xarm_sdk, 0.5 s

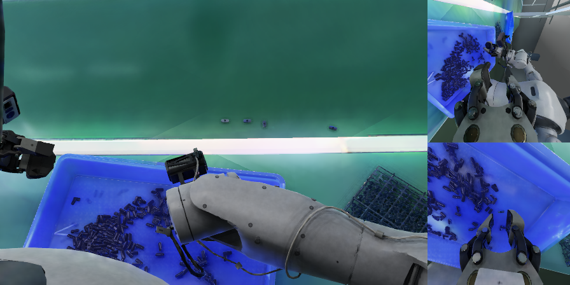R 331 -79 38, 28 11 -95, 36 -93 0, 27. L 382 184 209, 5 -95 -31, 2 -31 95, 28. Camera -3 -199 858, 53 14 -84, 7 -99 -12
right.set_servo_cartesian([331.3, -78.7, 37.6, -180.0, -17.5, 21.0])
right.set_gripper_position(192)
left.set_servo_cartesian([382.0, 183.6, 209.2, 107.9, 0.2, 3.1])
left.set_gripper_position(194)

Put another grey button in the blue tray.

right.set_servo_cartesian([395.3, -139.4, 104.2, -180.0, -17.9, 21.2])
right.set_gripper_position(199)
left.set_servo_cartesian([381.9, 183.4, 209.0, 108.0, 0.1, 3.1])
left.set_gripper_position(199)
